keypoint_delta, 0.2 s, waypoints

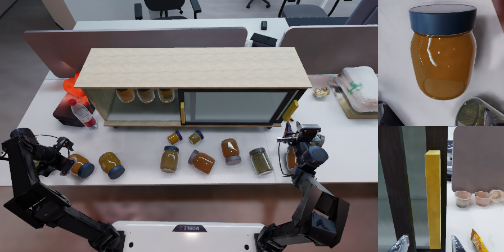R 439 680 424, 1 -1 100, 100 0 -1, 37. L -556 753 302, 0 97 23, -51 20 -84, 88. Camera 891, -1 85 52, 100 1 0

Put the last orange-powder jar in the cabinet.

R500500500505500500496500500 L504513494517501478517504489
